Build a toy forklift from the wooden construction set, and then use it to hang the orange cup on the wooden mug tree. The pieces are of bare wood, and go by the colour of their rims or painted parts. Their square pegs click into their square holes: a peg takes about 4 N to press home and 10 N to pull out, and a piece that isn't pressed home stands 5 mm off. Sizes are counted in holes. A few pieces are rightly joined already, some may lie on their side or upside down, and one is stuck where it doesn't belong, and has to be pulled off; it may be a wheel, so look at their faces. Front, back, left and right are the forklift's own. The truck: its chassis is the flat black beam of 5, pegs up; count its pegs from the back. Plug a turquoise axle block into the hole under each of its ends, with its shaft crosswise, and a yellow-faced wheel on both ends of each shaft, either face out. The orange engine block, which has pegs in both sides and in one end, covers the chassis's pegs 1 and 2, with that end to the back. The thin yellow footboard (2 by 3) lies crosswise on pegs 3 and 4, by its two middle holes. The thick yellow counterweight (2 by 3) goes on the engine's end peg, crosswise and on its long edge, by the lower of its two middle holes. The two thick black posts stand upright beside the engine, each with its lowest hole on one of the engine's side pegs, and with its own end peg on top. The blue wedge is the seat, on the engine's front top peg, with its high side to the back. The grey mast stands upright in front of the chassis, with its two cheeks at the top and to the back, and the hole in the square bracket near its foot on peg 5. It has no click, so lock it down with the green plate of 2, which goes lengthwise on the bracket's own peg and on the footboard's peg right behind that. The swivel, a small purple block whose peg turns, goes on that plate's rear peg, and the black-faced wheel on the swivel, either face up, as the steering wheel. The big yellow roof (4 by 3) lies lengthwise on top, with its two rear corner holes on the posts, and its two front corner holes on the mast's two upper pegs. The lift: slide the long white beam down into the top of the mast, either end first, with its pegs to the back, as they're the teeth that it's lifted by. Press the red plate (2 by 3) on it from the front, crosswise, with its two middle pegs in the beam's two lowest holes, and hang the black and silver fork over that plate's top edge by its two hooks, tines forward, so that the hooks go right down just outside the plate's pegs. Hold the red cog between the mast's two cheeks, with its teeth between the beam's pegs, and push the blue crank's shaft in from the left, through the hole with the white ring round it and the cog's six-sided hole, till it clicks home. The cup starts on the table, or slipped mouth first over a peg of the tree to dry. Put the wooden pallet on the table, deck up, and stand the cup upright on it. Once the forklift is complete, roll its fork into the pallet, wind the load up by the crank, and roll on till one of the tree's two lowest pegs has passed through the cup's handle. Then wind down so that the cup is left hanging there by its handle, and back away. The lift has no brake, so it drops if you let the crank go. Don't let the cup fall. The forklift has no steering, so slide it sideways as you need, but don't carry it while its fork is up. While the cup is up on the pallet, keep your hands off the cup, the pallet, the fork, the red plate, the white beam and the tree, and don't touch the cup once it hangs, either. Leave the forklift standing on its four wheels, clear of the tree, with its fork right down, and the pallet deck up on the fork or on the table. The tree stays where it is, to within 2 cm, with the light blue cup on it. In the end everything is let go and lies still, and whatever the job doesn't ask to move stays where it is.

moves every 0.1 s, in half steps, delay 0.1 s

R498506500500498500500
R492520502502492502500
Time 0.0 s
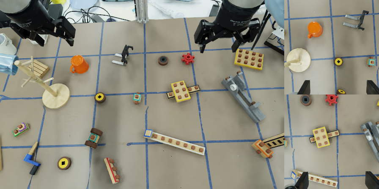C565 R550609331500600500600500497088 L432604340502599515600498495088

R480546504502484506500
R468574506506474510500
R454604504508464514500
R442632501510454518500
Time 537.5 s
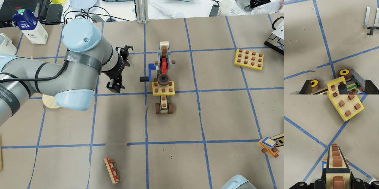C565 R618655277499600499559500419032 L476645333519595523524473593084

L429504441524526492500
L456504460516518496500
L474502476510510498500
L486502488504506498500
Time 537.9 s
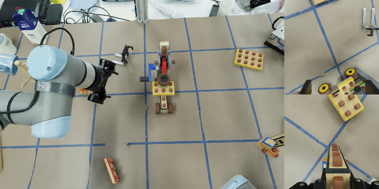C565 R618655277499600499559500419032 L466645326526592530533462587084

L494500494
hold
hold
hold
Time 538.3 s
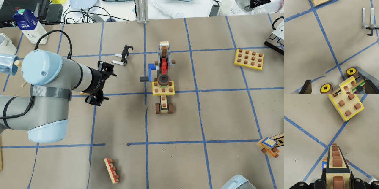C565 R618655277499600499559500419032 L465645325527591531534461585084

hold
L506506500500504500500
L520522498504514494500
L542544494508528488500
L566570485514546480500
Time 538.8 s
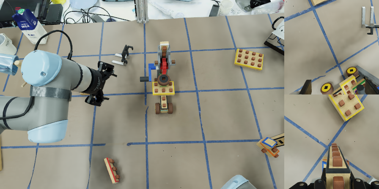C565 R618655277499600499559500419032 L466646324529591531536460584084

L588586473522562472500
L604594459530576466500
L611592441540584460500
L613580423548588458500
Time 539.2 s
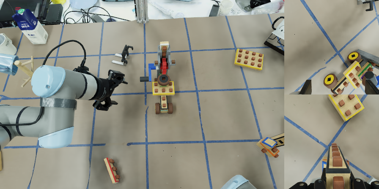C565 R618655277499600499559500419032 L475655322545584529550449571084

L609564409554586455500
L597544399556580455500
L583524399556570457500
L565510407550556463500
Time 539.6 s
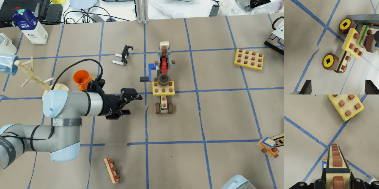C565 R618655277499600499559500419032 L488664312569568524558428538084

L547502428538540472500
L530500452526526482500
L518500472516514490500
L510500486508506496500
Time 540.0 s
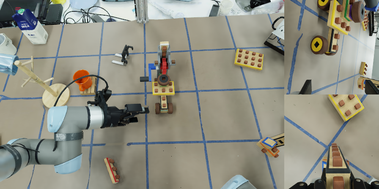C565 R618655277499600499559500419032 L495664302581555520553416513084

L504500494
hold
hold
hold
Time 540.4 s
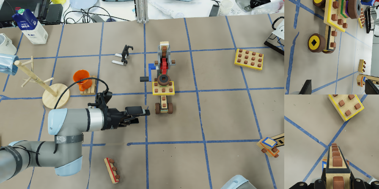C565 R618655277499600499559500419032 L496664301582553520552415510084

hold
R496498504
R488496512500502500490
R476490524500506500490
R460484540500510500490
R443478557500514500490
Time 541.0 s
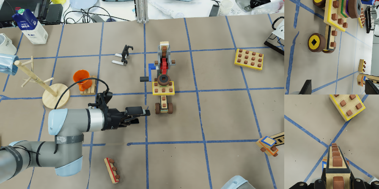C565 R616654278499600499558500419032 L496664301582553520552415510084

R423472569500518500490
R403468581500522500490
R383466587500524500490
R363464589500526500490
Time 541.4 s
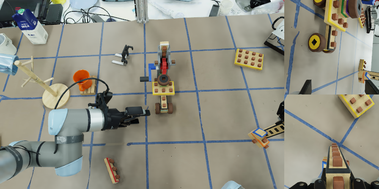C565 R608651286500600500552500415032 L496664301582553520552415510084

R345462590500528500490
R331462584500530500490
R321464576500530500490
R315466566500528500490
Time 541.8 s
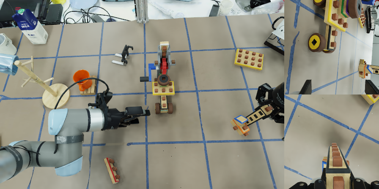C565 R591647297500600500542500409032 L496664301582553520552415510084

R313468552500528500490
R318472540500526500490
R330476528500524500490
R348480518500520500490
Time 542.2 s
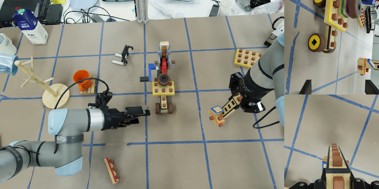C565 R569643304500600500531500405032 L496664301582553520552415510084

R374484509500516500490
R408488505500512500490
R440492501500508500490
R466496500
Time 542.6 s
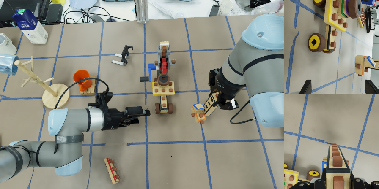C565 R553640306500600500524500403032 L496664301582553520552415510084

R482498500
R492500500
hold
hold
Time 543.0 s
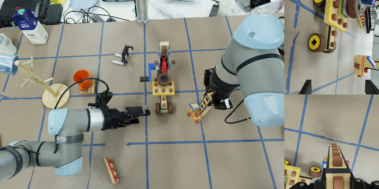C565 R550640306499600500523501403032 L496664301582553520552415510084

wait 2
R490500502498502500490
R460502512498510500490
R420504523498520500490
R376510531498530500490
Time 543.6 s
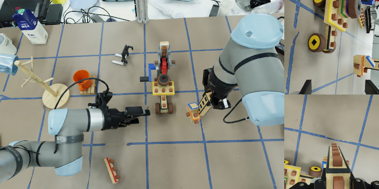C565 R548640306500600500521500402032 L496664301582553520552415510084

R346514532498536500490
R338516528500538500490
R362514519500532500490
R402510513500522500490
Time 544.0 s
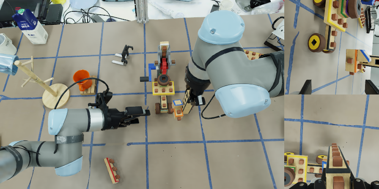C565 R532641310500600499508499400032 L496664301582553520552415510084

R440508507500512500490
R468504504500506500490
R484502502
R494500502
